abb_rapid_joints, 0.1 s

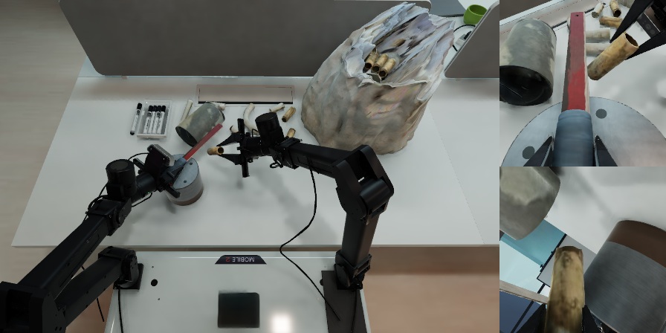R joints 34 105 64 8 -38 119, 344 57 120, 18 88 -44, -83 -10 -54, 23. L joints -10 49 20 3 24 16, 280 183 133, 72 -55 -41, -62 -78 -4, 26. Camera -158 -18 879, 51 -1 -86, 0 -100 1
T_ROB_R: MoveAbsJ [34.4,105.3,64.2,8.3,-38.5,118.9], vmax, fine, tool0;
T_ROB_R: g_MoveTo 23.0;
T_ROB_L: MoveAbsJ [-10.0,48.5,20.3,2.7,24.4,15.7], vmax, fine, tool0;
T_ROB_L: g_MoveTo 25.9;

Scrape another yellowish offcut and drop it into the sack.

T_ROB_R: MoveAbsJ [37.2,103.7,58.3,21.7,-29.3,144.8], vmax, fine, tool0;
T_ROB_R: g_MoveTo 0.0;
T_ROB_L: MoveAbsJ [-10.4,48.6,20.1,0.2,25.1,15.5], vmax, fine, tool0;
T_ROB_L: g_MoveTo 0.0;
